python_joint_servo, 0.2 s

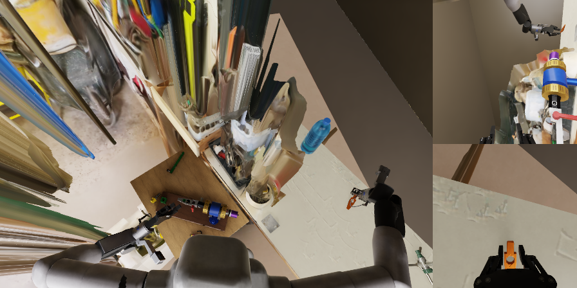R joints 54 76 -70 -57 115 52 -24, 417 -650 35, 25 -17 -95, -58 -81 -1, 27. L joints -22 75 87 -98 50 -9 80, 282 184 181, 51 -76 39, 18 -36 -92, 38. Camera 37 12 1202, 47 2 -88, 5 -100 1
right.servo_j([0.943, 1.334, -1.222, -1.002, 2.001, 0.900, -0.411])
right.gripper.move(0.027)
left.servo_j([-0.390, 1.302, 1.524, -1.705, 0.877, -0.165, 1.388])
left.gripper.move(0.038)

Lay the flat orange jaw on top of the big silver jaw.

right.servo_j([0.933, 1.329, -1.227, -0.998, 1.991, 0.885, -0.397])
right.gripper.move(0.026)
